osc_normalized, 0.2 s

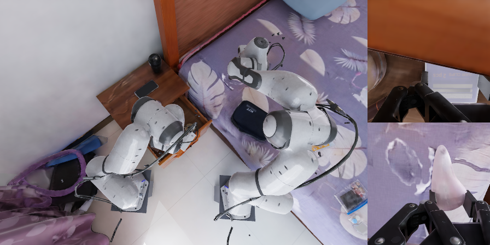R 665 -253 169, 13 10 -99, -77 64 -3, 44. L 305 70 -163, 0 0 -100, -84 53 0, 71. Camera 10 18 1163, 31 1 -95, 7 -100 1

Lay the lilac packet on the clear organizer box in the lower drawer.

[0.000, 0.000, 0.000, 0.000, 0.000, 0.000, 0.90, 0.001, -0.003, 0.003, -0.003, -0.005, 0.009, 0.31]
